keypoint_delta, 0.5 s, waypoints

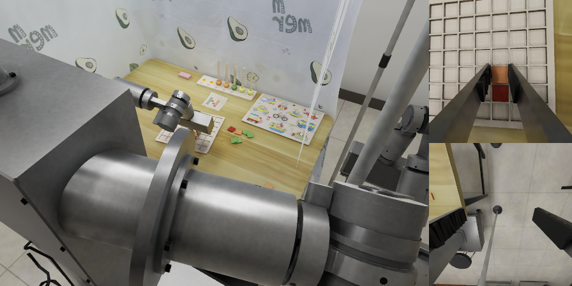R 405 730 491, 0 100 4, 87 2 -50, 96. L -83 866 892, 8 90 43, 93 8 -35, 23. Camera 890, -1 72 69, 100 1 0

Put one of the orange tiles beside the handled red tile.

L503500501489499504511501496
